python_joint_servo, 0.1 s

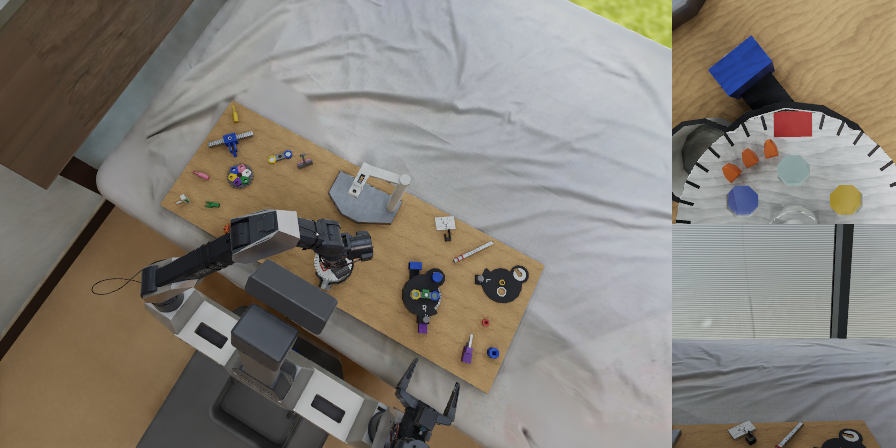R joints 0 1 -2 -2 -2 0, 145 -338 322, 97 -2 -24, -2 -100 1, 95. L joints -51 138 -105 45 14 -20, 281 -3 105, 1 -1 -100, -50 -86 0, 17. Camera 148 -81 1229, 20 11 -97, 49 -87 0
right.servo_j([0.003, 0.015, -0.044, -0.034, -0.036, -0.002])
right.gripper.move(0.095)
left.servo_j([-0.895, 2.401, -1.830, 0.791, 0.237, -0.352])
left.gripper.move(0.017)

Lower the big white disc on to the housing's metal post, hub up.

left.servo_j([-0.892, 2.406, -1.833, 0.793, 0.231, -0.348])
left.gripper.move(0.000)
